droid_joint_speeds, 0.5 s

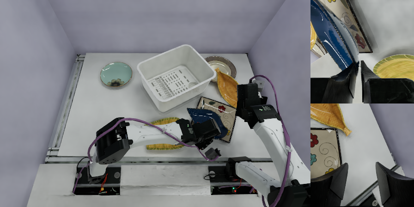R joints 4 57 51 -48 39 12, 233 -387 175, 50 -60 -62, -46 -80 39, 51. L joints -76 114 89 -33 -10 74, 182 -162 97, 29 -47 -83, -46 70 -55, 7. Camera -115 46 863, 50 -1 -87, -1 -100 0

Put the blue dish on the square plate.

[0.00, 0.00, 0.00, 0.00, 0.00, 0.00, 0.46, 0.22, 0.38, 0.01, 0.38, 0.30, 0.34, 1.00]
